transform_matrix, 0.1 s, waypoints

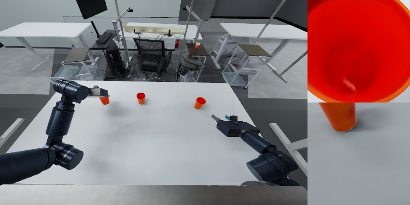R 477 -405 126, 85 9 -52, 3 -99 -13, 84. L 652 359 116, 56 -9 -82, -4 -100 8, 66. Base. Head 0 52. Camera 153 0 675, 62 0 -79, 0 -100 1
right matrix: 0.526 0.026 0.850 0.477 -0.097 -0.991 0.090 -0.405 0.845 -0.130 -0.519 0.126; gripper: 0.084
left matrix: 0.827 -0.039 0.561 0.652 0.015 -0.996 -0.091 0.359 0.563 0.083 -0.823 0.116; gripper: 0.066
base: 0.000 0.000 0.000
head: 0.000 0.907

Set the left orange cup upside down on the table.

right matrix: 0.607 0.084 0.790 0.488 -0.342 -0.870 0.355 -0.320 0.717 -0.486 -0.500 0.188; gripper: 0.081
left matrix: 0.826 -0.026 0.563 0.631 0.234 -0.893 -0.384 0.302 0.513 0.449 -0.732 0.177; gripper: 0.027
base: 0.000 0.000 0.001
head: 0.000 0.905
